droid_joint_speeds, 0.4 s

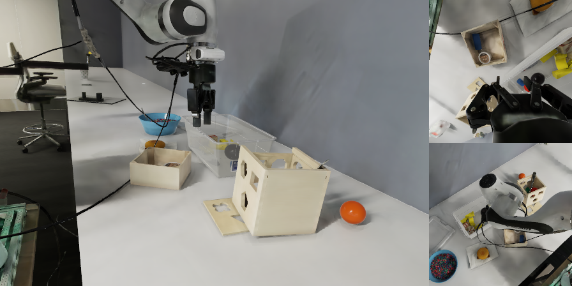R joints 23 6 -8 -115 -9 118 68, 550 110 145, -2 -17 -99, 74 66 -13, 68. Camera 208 -636 356, 44 85 -31, 90 -44 5

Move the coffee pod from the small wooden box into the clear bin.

[-0.02, -0.33, -0.02, -0.47, -0.07, 0.16, 0.28, 0.22]
